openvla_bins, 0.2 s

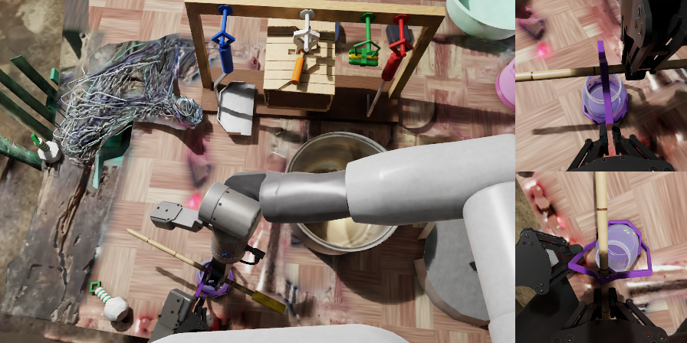R -68 197 834, -12 55 82, 43 -72 55, 8. L -115 251 875, 35 -41 84, 90 41 -17, 7. Camera 967, 0 -35 -94

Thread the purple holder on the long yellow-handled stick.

128 128 128 128 128 128 0 128 128 128 128 128 128 113
